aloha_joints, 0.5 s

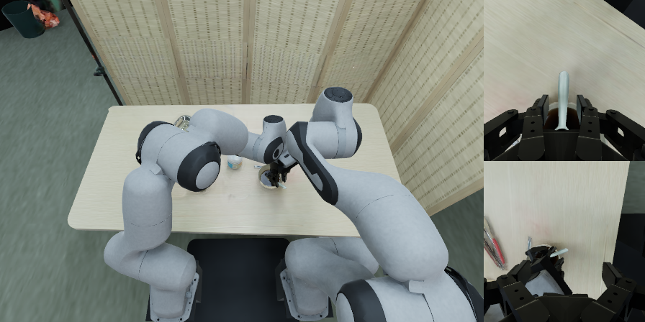R joints 1 -40 1 -153 -1 113 46, 337 -245 317, 2 -2 -100, -100 -2 -2, 85. L joints -19 26 -25 -119 -12 139 66, 373 -179 87, -27 -19 -94, -58 82 1, 35. Camera -146 19 1106, 52 -3 -85, -2 -100 2
[-0.335, 0.461, -0.441, -2.085, -0.202, 2.420, 1.160, 0.41, 0.013, -0.702, 0.013, -2.666, -0.017, 1.980, 0.801, 1.00]

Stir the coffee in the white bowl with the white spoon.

[-0.300, 0.436, -0.440, -2.066, -0.216, 2.366, 1.196, 0.62, 0.013, -0.702, 0.013, -2.666, -0.017, 1.980, 0.801, 1.00]
